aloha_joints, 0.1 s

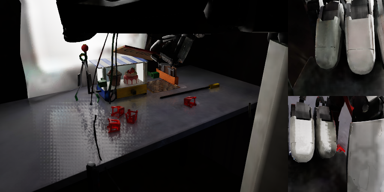R joints -1 -64 43 8 -62 147, 395 13 215, 88 22 -41, 46 -32 83, 5, tips 41 85 65, 42 54 69, 27 74 5, 41 73 -7, 56 69 -19. L joints -15 -58 40 59 31 38, 474 56 343, 23 -31 -92, 64 -67 38, 27, tips 34 -100 73, 36 -47 76, 19 -74 13, 33 -75 -3, 47 -74 -14. Camera -288 583 412, 73 -56 -38, -61 -79 0
[-0.265, -1.013, 0.701, 1.036, 0.544, 0.658, 0.29, 0.034, -0.100, 0.073, 0.036, -0.047, 0.076, 0.019, -0.074, 0.013, 0.033, -0.075, -0.003, 0.047, -0.074, -0.014, -0.017, -1.122, 0.744, 0.137, -1.091, 2.560, 0.06, 0.041, 0.085, 0.065, 0.042, 0.054, 0.069, 0.027, 0.074, 0.005, 0.041, 0.073, -0.007, 0.056, 0.069, -0.019]

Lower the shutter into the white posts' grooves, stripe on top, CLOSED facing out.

[-0.265, -1.013, 0.701, 1.036, 0.544, 0.658, 0.36, 0.034, -0.099, 0.073, 0.036, -0.048, 0.076, 0.019, -0.074, 0.013, 0.033, -0.075, -0.003, 0.047, -0.074, -0.014, 0.016, -1.034, 0.770, 0.365, -1.082, 2.427, 0.00, 0.041, 0.085, 0.065, 0.042, 0.054, 0.069, 0.027, 0.074, 0.005, 0.041, 0.073, -0.007, 0.056, 0.069, -0.019]
